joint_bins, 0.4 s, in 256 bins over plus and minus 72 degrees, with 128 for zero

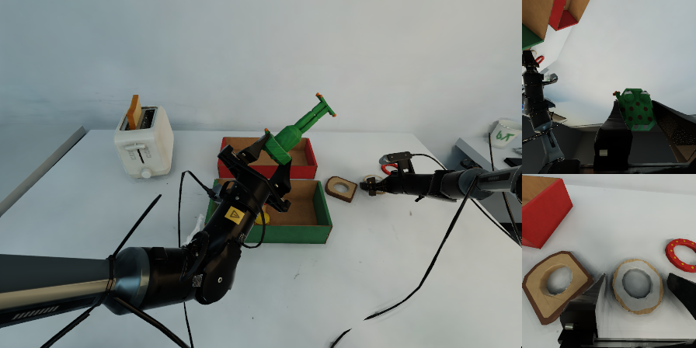R joints -17 123 -70 96 22 -118, 515 -364 13, 71 16 -68, 22 -98 -1, 99. L joints -56 91 -41 -32 -63 -114, 327 0 278, 87 -45 20, 20 70 69, 52. Camera 15 32 512, 73 -2 -68, -1 -100 2

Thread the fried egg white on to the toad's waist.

128 128 128 127 128 128 230 128 128 128 128 128 128 30
